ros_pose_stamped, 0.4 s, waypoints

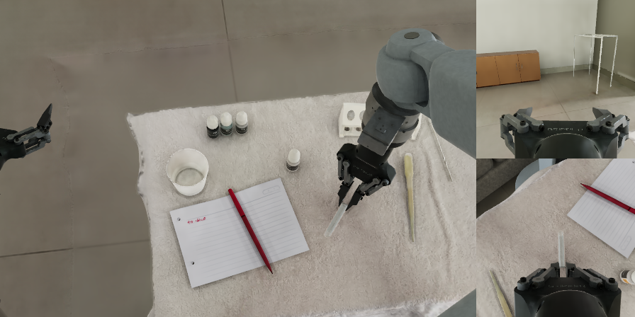R 377 -323 15, -28 20 -94, 56 83 1, 11. L 538 212 96, 95 -16 -27, -17 -99 -2, 102. Camera 12 -143 957, 43 0 -90, -1 -100 0
right_pose: {position: {x: 0.3774, y: -0.3234, z: 0.0146}, orientation: {x: -0.286, y: -0.942, z: -0.054, w: 0.167}}
right_gripper: {position: 0.0107}
left_pose: {position: {x: 0.5384, y: 0.2119, z: 0.0956}, orientation: {x: 0.793, y: -0.075, z: 0.603, w: 0.043}}
left_gripper: {position: 0.1018}

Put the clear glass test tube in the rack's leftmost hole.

right_pose: {position: {x: 0.4247, y: -0.3223, z: 0.0587}, orientation: {x: -0.200, y: -0.974, z: -0.106, w: -0.036}}
right_gripper: {position: 0.0000}
